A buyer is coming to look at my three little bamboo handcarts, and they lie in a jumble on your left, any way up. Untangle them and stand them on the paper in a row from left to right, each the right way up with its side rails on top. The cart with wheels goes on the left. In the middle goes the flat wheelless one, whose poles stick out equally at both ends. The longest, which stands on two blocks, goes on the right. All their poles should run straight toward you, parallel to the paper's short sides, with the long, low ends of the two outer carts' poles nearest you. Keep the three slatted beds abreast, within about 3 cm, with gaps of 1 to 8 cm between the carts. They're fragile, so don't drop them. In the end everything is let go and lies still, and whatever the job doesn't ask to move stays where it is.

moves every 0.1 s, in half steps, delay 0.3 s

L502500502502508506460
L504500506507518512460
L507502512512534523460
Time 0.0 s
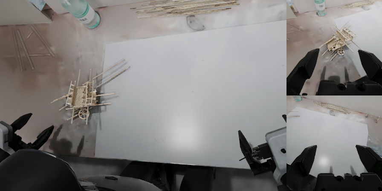C570 R521627254473556579593495536082e518621192 L381629266536556575592492461082e382626200

L509504513516544531476
L509504515519552537488e491478483
L509504515521554541500e485472485
L515500519523558539500
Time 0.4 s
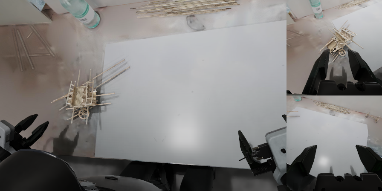C570 R521627254473556579593495536082e518621192 L382629268540556573587501451033e382626200

L517498521525560538500
L513500519523560541500
L511504517521558541500e473472520
L511504515521558541500e469464520
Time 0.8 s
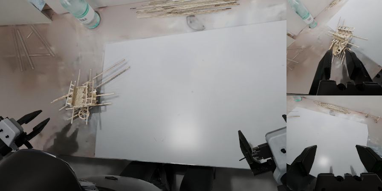C570 R521627254473556579593495536082e518621192 L386628272550558564561529426026e379622199

L513504515521560541500
L513500519525560536500
L511502517523560539500
L509506515521558541500e477460538
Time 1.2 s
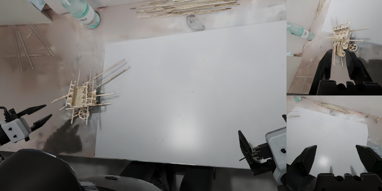C570 R521627254473556579593495536082e518621192 L389629275555565552523548416026e375619204

L509506513521558541500e474452536
L511502515523558539500
L513500517524560534500
L509500517523560537500
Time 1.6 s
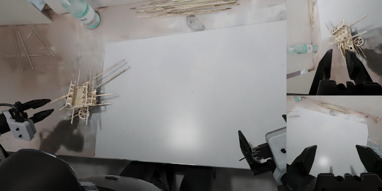C570 R521627254473556579593495536082e518621192 L392630278553574541480558421026e372615212

L507506516521558539500e491448547
L507506514519554537500e493444541
L507506512516550533500
L507502510514540523500
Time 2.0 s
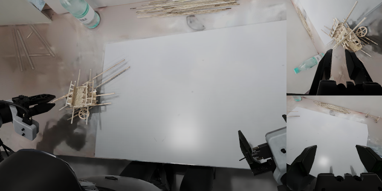C570 R521627254473556579593495536082e518621192 L396630280549580534443559443026e370608220

L504504506511532521500
L502504502507522516500
L502498504507516510500e501476510
L502496502504508504500e500476504
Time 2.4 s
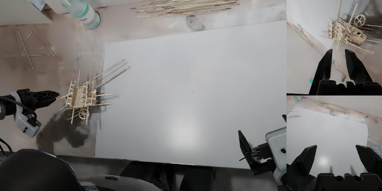C570 R521627254473556579593495536082e518621192 L398632281543586529421551465026e369602226

L500494504502504504500
L504492504
L502490504
L502490504
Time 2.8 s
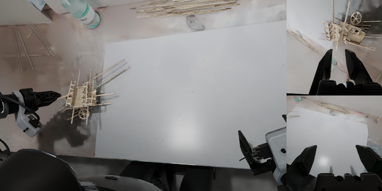C570 R521627254473556579593495536082e518621192 L398633280540587527417547471026e369599227

L502488504
L502490504
L502492504
L502494502
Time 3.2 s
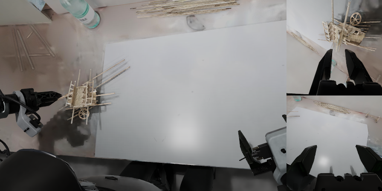C570 R521627254473556579593495536082e518621192 L398633280540588527416547472026e369599228

hold
hold
hold
hold
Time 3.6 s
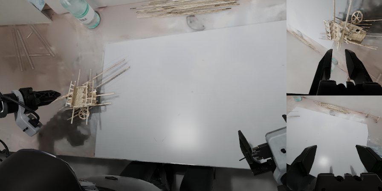C570 R521627254473556579593495536082e518621192 L398632281540587528416548472026e369599228

L502508502
L504516506
L507522508
L504524506500498502500
L504522506
L504518506
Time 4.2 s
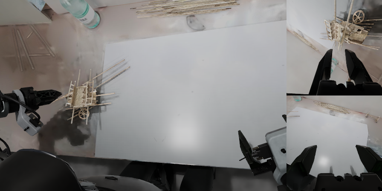C570 R521627254473556579593495536082e518621192 L399633282541587528417549473026e369600228

L504514506
L504512504
L504512504
L504512504
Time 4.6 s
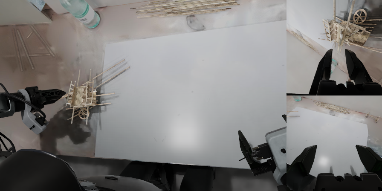C570 R521627254473556579593495536082e518621192 L400636283541587529417548472026e370603229

L504514504
L504510504
L504510502
L504510502
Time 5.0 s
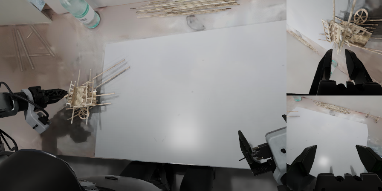C570 R521627254473556579593495536082e518621192 L400638283541587529417548472026e370604229

L504510502
L502510504
L504510504
L504510504
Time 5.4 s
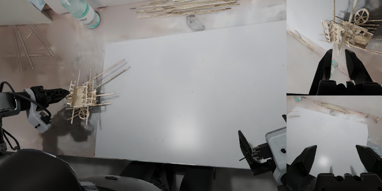C570 R521627254473556579593495536082e518621192 L401639284541587529417548472026e370606230

L502510502
L504510504
L504510504
L504510504e500498498
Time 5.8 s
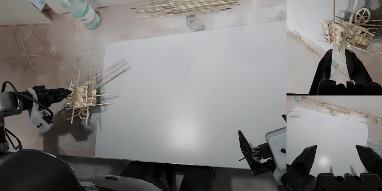C570 R521627254473556579593495536082e518621192 L401640284541587529417548472026e371607230

L502506502500498502474e498496496
L500504500500498502474
L502504500500500502486
hold
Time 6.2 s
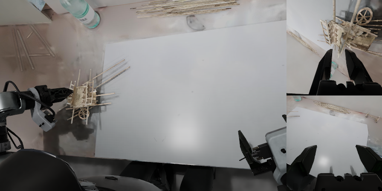C570 R521627254473556579593495536082e518621192 L402641285541587529417548472014e371607230

hold
hold
hold
hold
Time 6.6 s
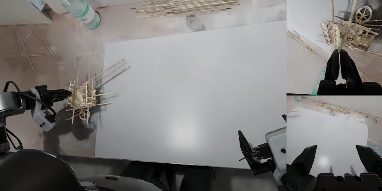C570 R521627254473556579593495536082e518621192 L402641285540587529417548472004e371607230

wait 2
L500476498
L500450498
L502428500
L506426502
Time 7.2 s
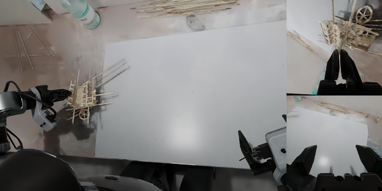C570 R521627254473556579593495536082e518621192 L402641285539587529416547472004e370605230

L506452500500498494497
L502478500500498494497
L502494500
L500492502
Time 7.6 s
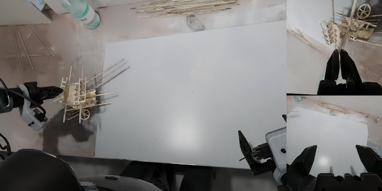C570 R521627254473556579593495536082e518621192 L402630285538588529415546473004e370598230

L500494502
L500494502
L500496502
L500496502
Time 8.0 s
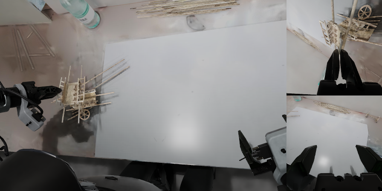C570 R521627254473556579593495536082e518621192 L402630284539587529416547472004e370596230

hold
hold
hold
hold
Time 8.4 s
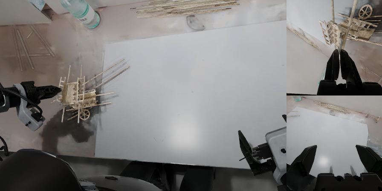C570 R521627254473556579593495536082e518621192 L402629285540587529417548472004e370597230

L524506502502502498497
L546512505504502496497
L585524512509504491497
L609532517513504489497
L628536519515506487497
L627540517515506489497
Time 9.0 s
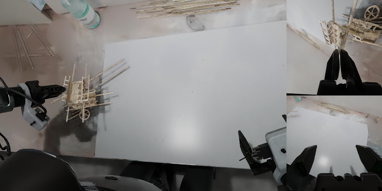C570 R521627254473556579593495536082e518621192 L409630285544585530418551475004e370600231

L627542517513506491497
L627544515513504491497
L627542515513504491497
L627544515515506491497
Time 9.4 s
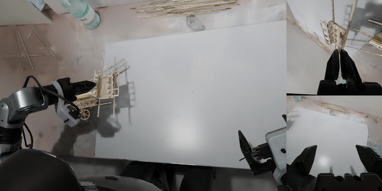C570 R521627254473556579593495536082e518621192 L432635288554576536423562484004e375612236

L627540517517506491497
L627542517517506491497
L620542518515504491497
L616544518515506491497
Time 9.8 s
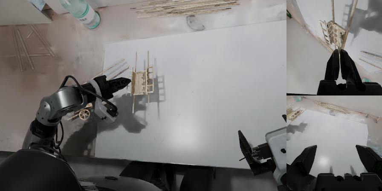C570 R521627254473556579593495536082e518621192 L456640291562568539429569492004e387624243

L591542514516504493497
L573542511514504495497
L547532507510504497497
L534526502508504499497
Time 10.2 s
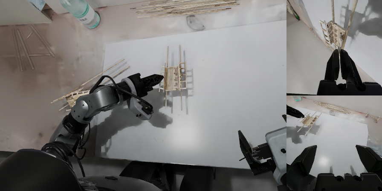C570 R521627254473556579593495536082e518621192 L476647293568561542434575498004e400631247

L524512498506504500497
L522506496506502498497
L518498497
L514494497
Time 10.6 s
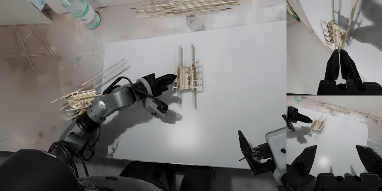C570 R521627254473556579593495536082e518621192 L480653295568560543434575500004e404633247

L512492495
L514490493
L514492493
L514492493
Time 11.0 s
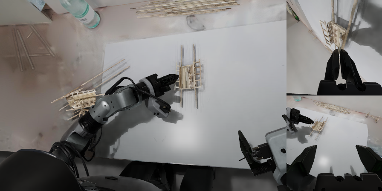C570 R521627254473556579593495536082e518621192 L481654295568559544434575501004e405633247

L510492495
L506494498
L504496498
L504496500
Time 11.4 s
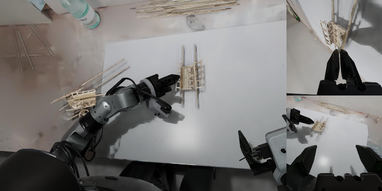C570 R521627254473556579593495536082e518621192 L482654295568558544434575502004e406633247

hold
hold
hold
hold
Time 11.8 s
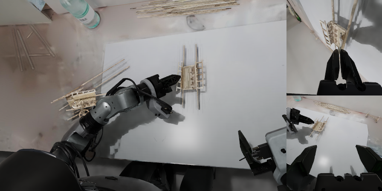C570 R521627254473556579593495536082e518621192 L483653294569558544435576503004e406633247

L500504500
L500506500
L498508500
L498510500500500498497
L498512500
L498514500
L498512500
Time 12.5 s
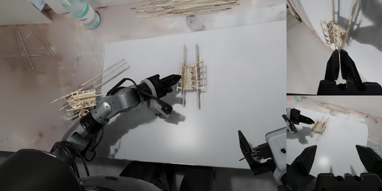C570 R521627254473556579593495536082e518621192 L483653294569557544435576504004e406633247

L498512500
L498512498498498498497
L498514498
L498512498
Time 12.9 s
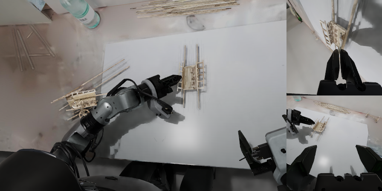C570 R521627254473556579593495536082e518621192 L483654294570556544436576504004e406633246

L498510500
L498510498
L498512498
L498512498
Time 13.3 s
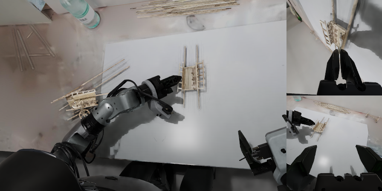C570 R521627254473556579593495536082e518621192 L483656294570556544436577503004e406634246

L500512500
L498514498
L498514498
L496516498
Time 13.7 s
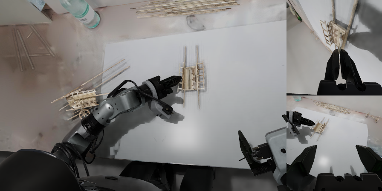C570 R521627254473556579593495536082e518621192 L483656295570555545437577503004e406634245

L496518498
L500500500500500500497
L500500500
hold
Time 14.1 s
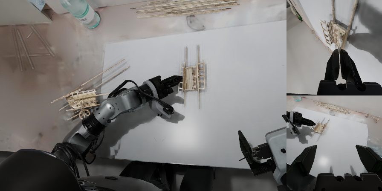C570 R521627254473556579593495536082e518621192 L483657295571555545438578504004e406634245

hold
hold
L500502500500500500522
L500502500500500500522
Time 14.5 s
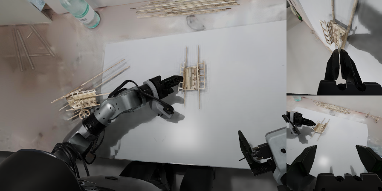C570 R521627254473556579593495536082e518621192 L483657295571555545438578504004e406634245

L500502500500500500517
hold
hold
hold
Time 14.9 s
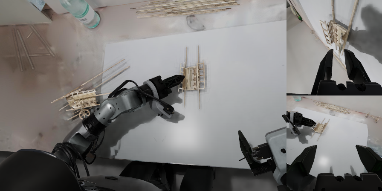C570 R521627254473556579593495536082e518621192 L483657295571555545437578504024e406634245

hold
L487488493
L477476486
L460452473498500498500
L452436467496500496500
L438426466487496493511
